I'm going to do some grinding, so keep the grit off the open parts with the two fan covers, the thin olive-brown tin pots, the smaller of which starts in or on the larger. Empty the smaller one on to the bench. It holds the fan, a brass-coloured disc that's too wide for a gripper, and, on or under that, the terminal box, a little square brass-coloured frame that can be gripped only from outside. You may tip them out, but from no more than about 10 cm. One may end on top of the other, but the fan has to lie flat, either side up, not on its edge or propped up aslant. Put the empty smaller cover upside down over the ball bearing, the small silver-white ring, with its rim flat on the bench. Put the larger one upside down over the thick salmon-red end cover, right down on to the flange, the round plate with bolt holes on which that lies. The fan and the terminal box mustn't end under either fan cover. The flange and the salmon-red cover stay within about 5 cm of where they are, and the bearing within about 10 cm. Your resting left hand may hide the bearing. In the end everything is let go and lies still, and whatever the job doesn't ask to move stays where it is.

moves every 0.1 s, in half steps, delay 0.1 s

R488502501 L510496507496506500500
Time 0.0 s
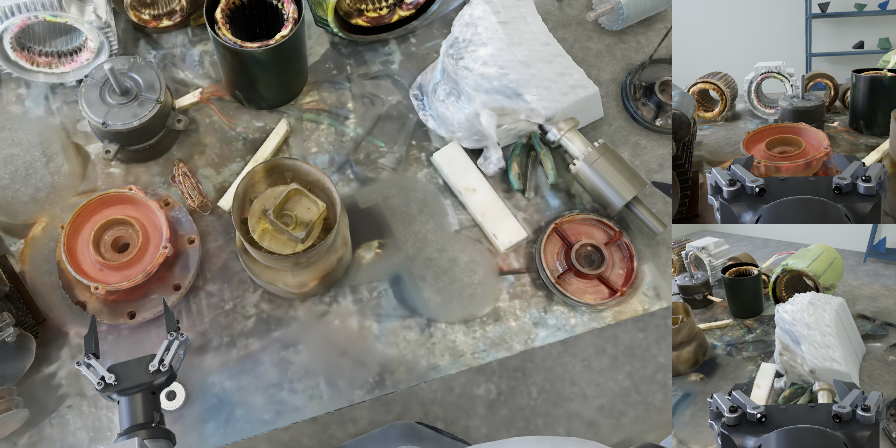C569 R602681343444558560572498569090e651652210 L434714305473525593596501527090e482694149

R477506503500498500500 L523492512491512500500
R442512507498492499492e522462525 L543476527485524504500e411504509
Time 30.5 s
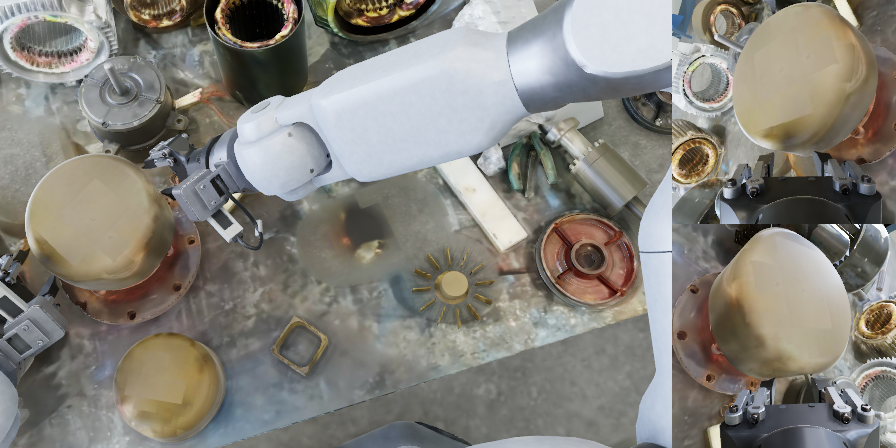C569 R440708346435572523450436558041e563602329 L406708317485572567553564444044e395631181

R474534469498492504500e492548514 L526536511503506497500
R479542469497494503500e495556515 L530542511503506497500
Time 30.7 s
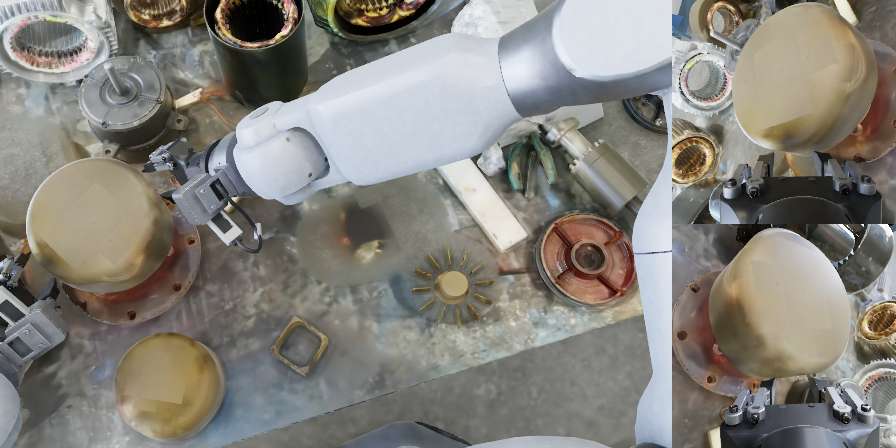C569 R439711346435572523449436557041e562605330 L405711316485572568552564444044e395632181

R481540468494494504500 L529542513503506497500
R482538472496492505500 L532540516503506497500
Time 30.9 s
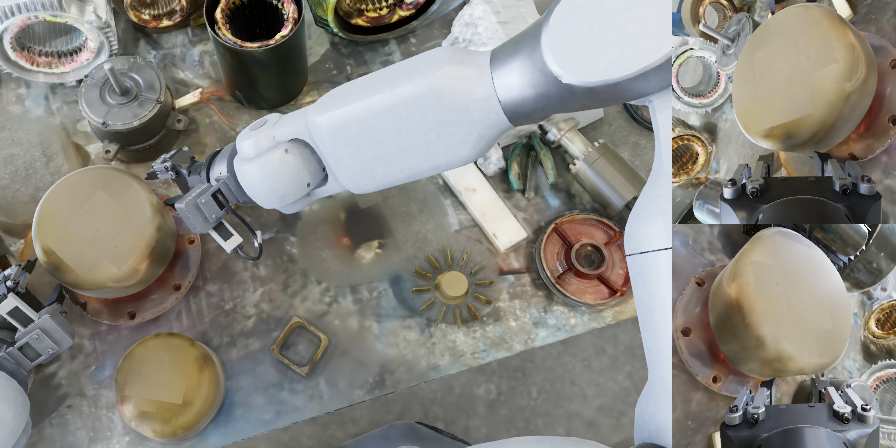C569 R439717346435572523449436557041e562610331 L405717316484572567553564444044e395633183

R482538472496492505500 L532540516503506497500
R482542470496492505500e497552507 L533542514503506497500
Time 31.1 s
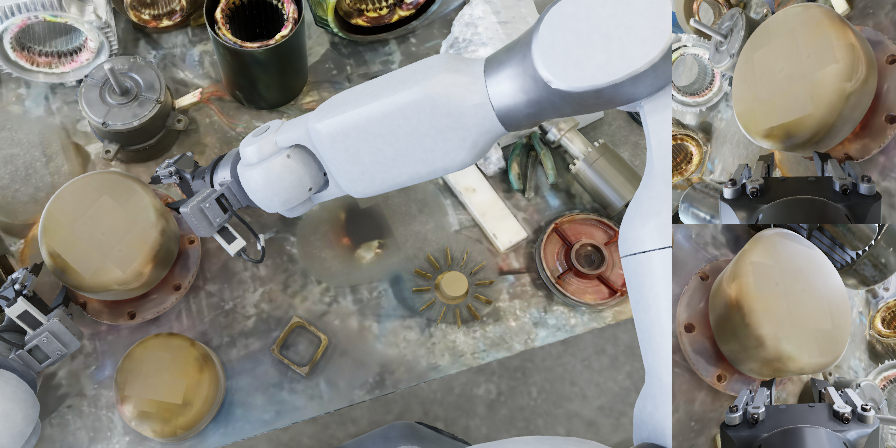C569 R439721346435572522449436557041e561614332 L406721316484572568553564444044e394634184

R481540470496492505500e500558509 L531540514503506497500
R482528470494494504500 L533528514503506497500
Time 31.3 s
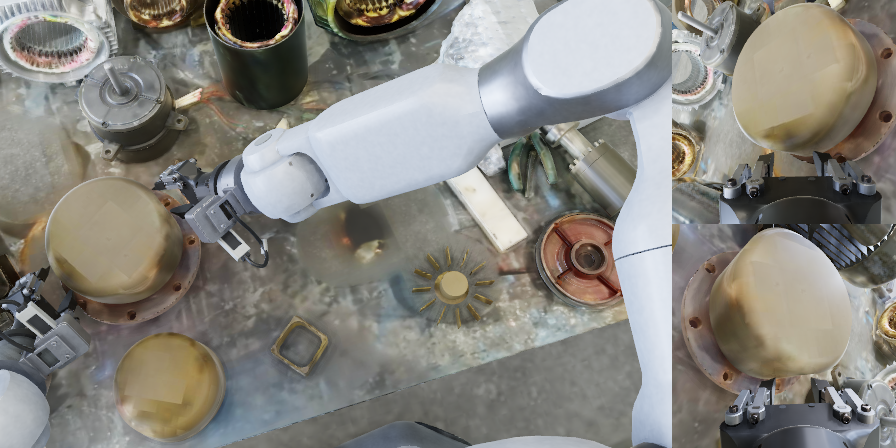C569 R439726346434572522448436556041e561618333 L406726316484572567553564444044e394635186

R482514472496496505500 L532516516503506497500
R488500484498494505500 L520502513503506497500
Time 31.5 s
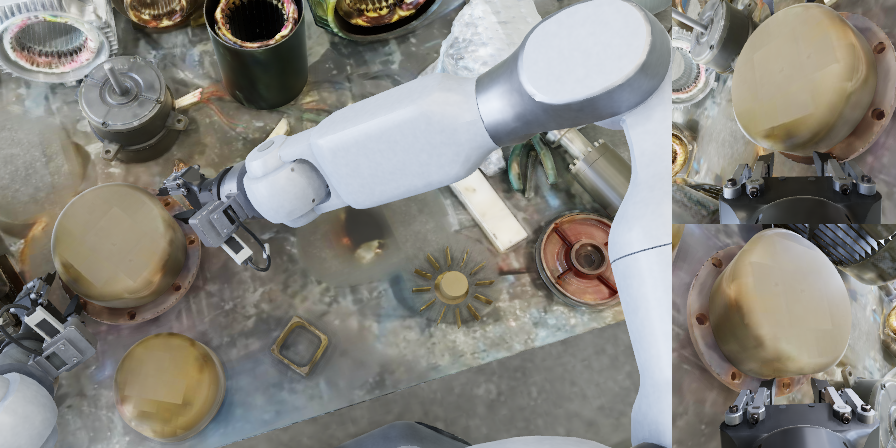C569 R439730346434572521448436557041e561622333 L406730316484572567553564444044e394637187

R496496489496494505500 L513496506503506497500
R510482502497494503500e535506504 L502482495503506497500
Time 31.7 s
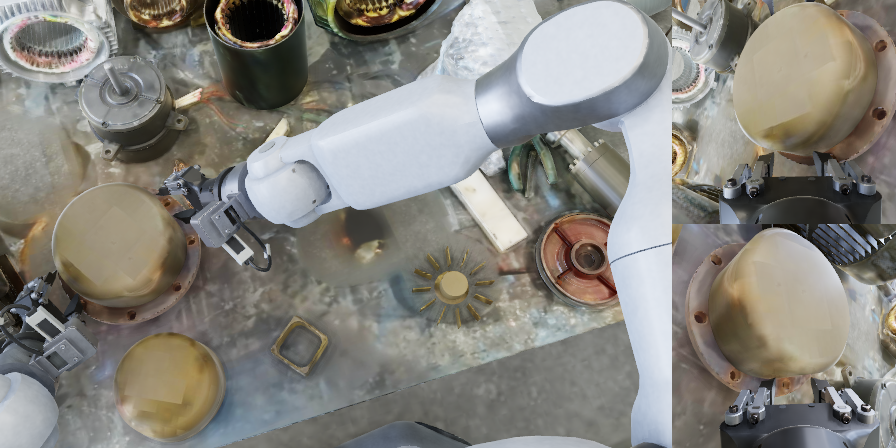C569 R439730347433572521448436556041e562623333 L406731316484572568553564444044e394637187

R523472517e546500505 L491472485
R527442512 L493438482
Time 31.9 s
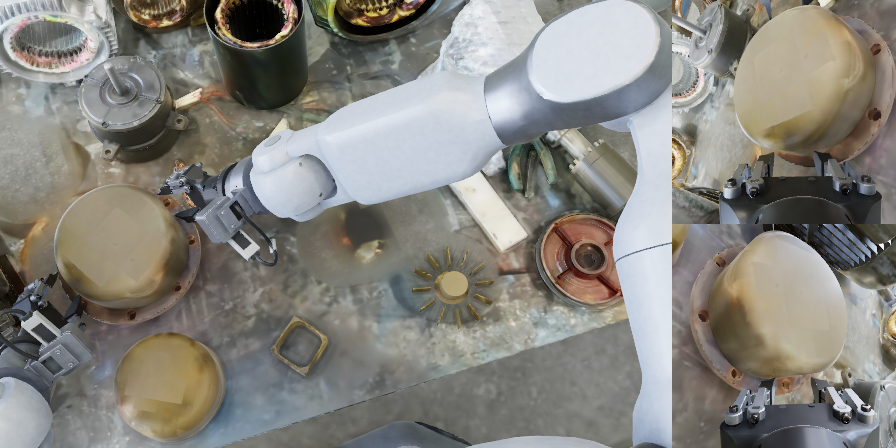C569 R440729347433571519447436556041e565622334 L406729315487572568552564443044e394635185

R529418498 L503414479
R519408486 L515406487
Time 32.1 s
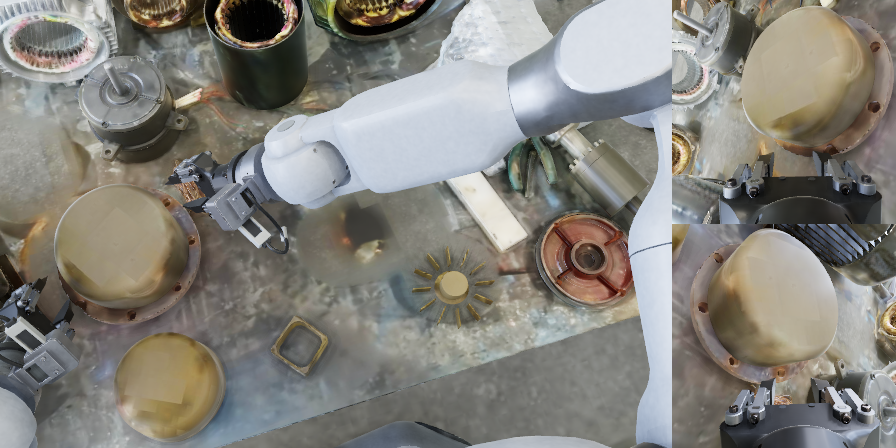C569 R444723349433571519448436556041e570620334 L405724312487572568552563443044e395633181

R518420488 L514416489
R515446491 L510440493
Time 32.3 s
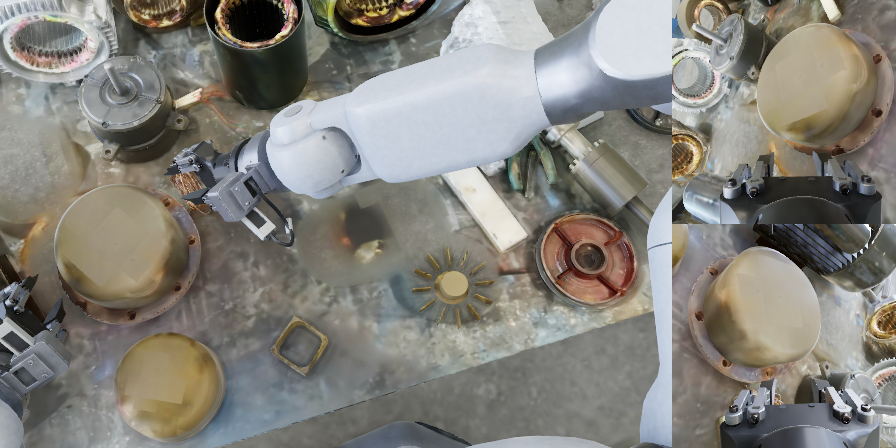C569 R446715348432571519448436556041e574614333 L406715311487572568552563443044e397630177

R510464493 L505458498
R505484493 L505480498
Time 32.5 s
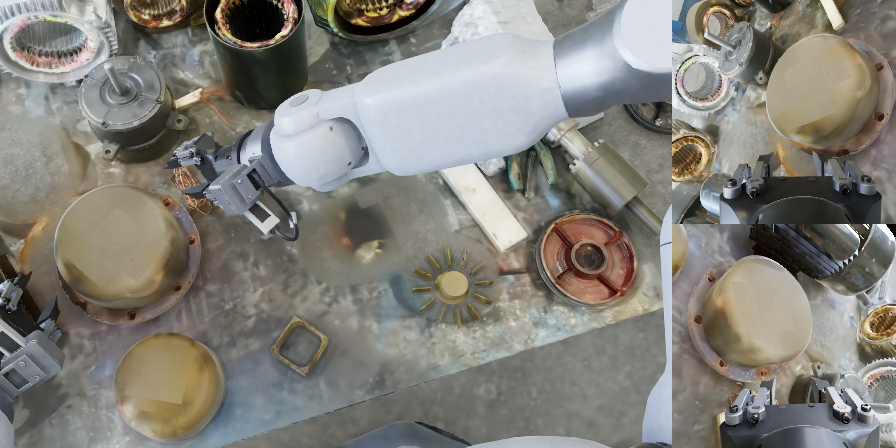C569 R447710347432571519448435556041e576611333 L407710310487572569552564443044e398628174

R502492496 L504490502
L504496502
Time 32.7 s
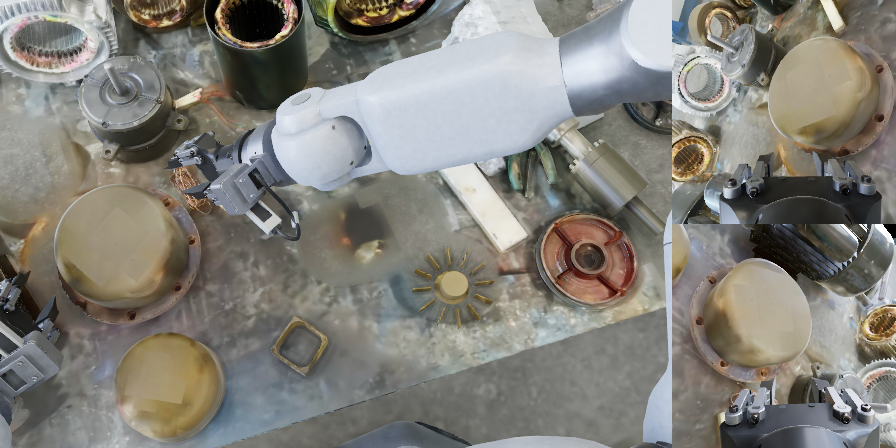C569 R447709347432571519448435555041e577611333 L407709310487571569552564443044e398628173

L502496501
L502496501
L501496503
L501496503
L501496503
L501496503
L501496503
L502496501
hold
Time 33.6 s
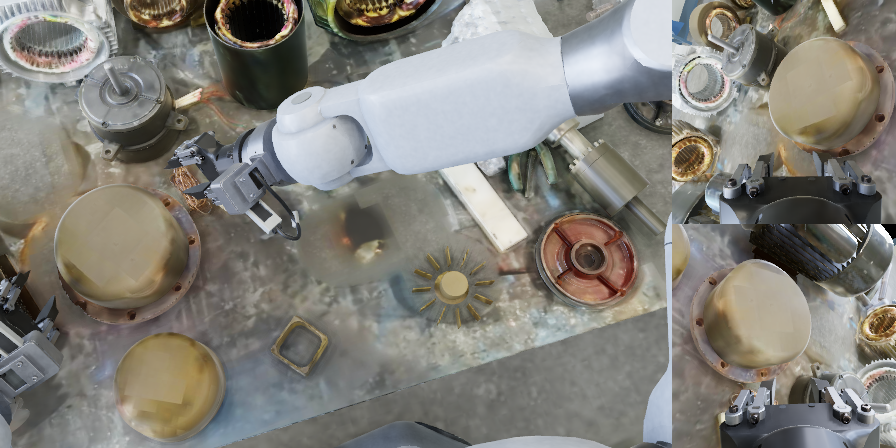C569 R447708347432571518448436556041e577610332 L407709310487571569552564444044e398628173

hold
hold
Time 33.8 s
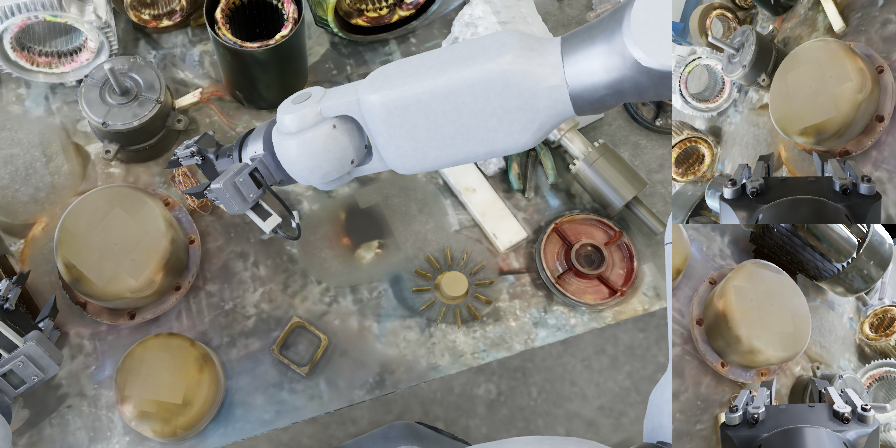C569 R447708347432571518448436556041e577610332 L407708310487571569552564444044e398628173

hold
hold
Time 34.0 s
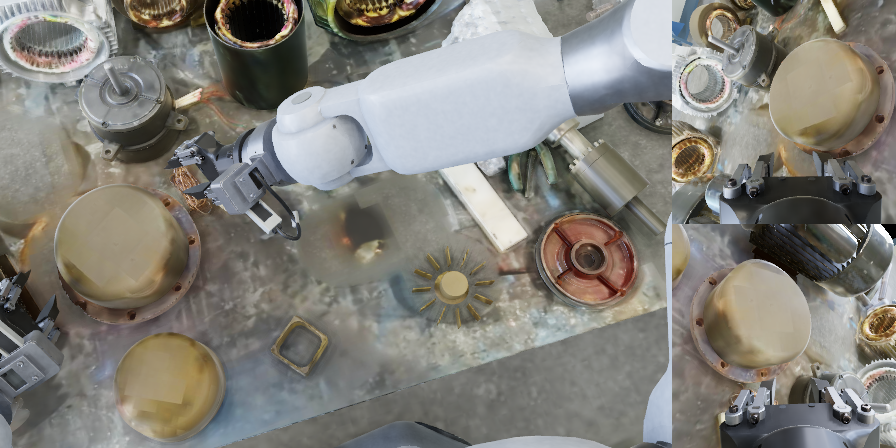C569 R447708347432571518448436556041e577610332 L407708310487571569552564444044e398628173

hold
hold
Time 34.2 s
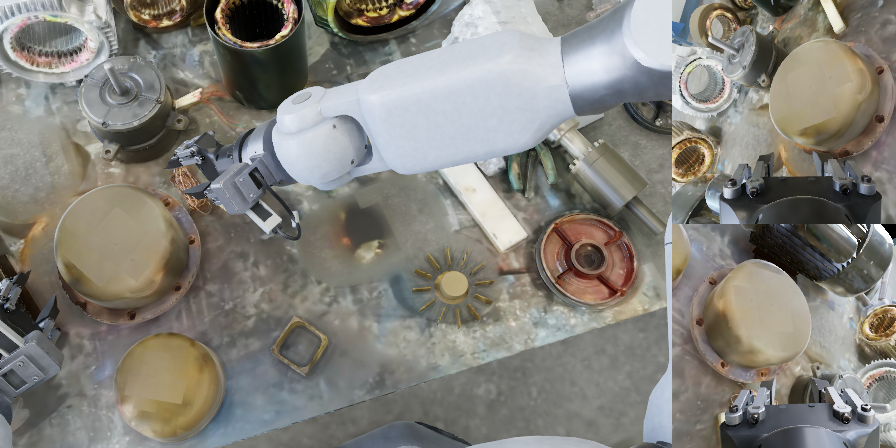C569 R447708347432571518448436556041e577610332 L407708310487571569552564444044e398628173

hold
hold
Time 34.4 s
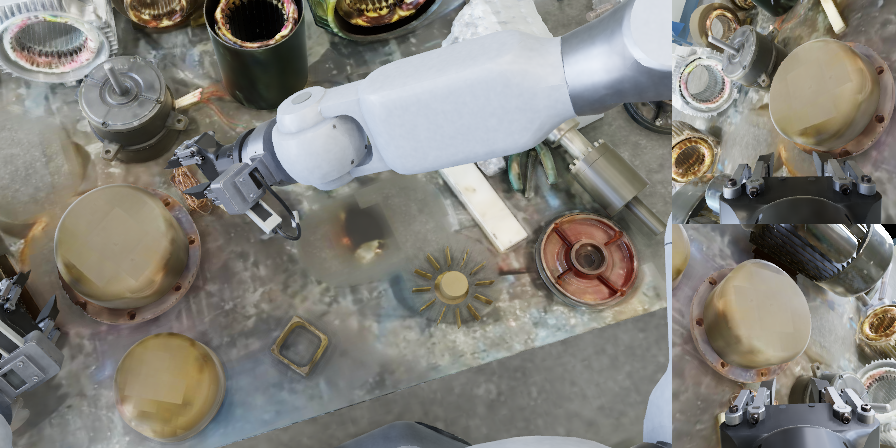C569 R447708347432571518448436556041e577610332 L407708310487571569552564444044e398628173

hold
hold
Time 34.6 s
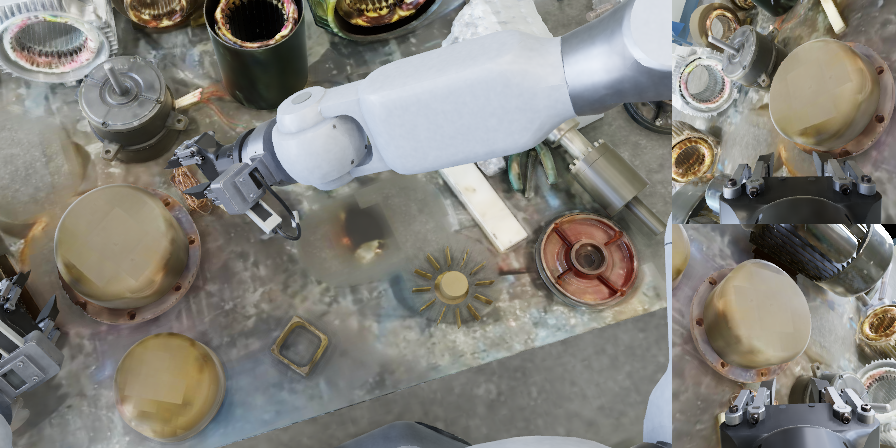C569 R447708347432571518448436556041e577610332 L407708310487571569552564444044e398628173

hold
hold
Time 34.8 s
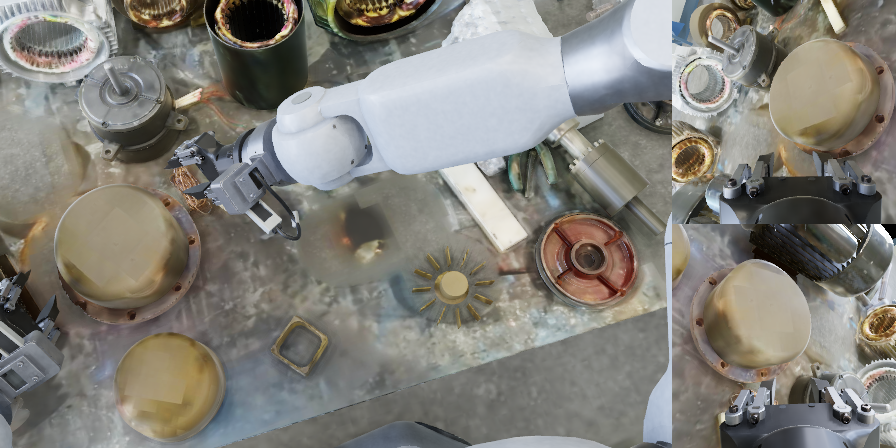C569 R447708347432571518448436556041e577610332 L407708310487571569552564444044e398628173

done
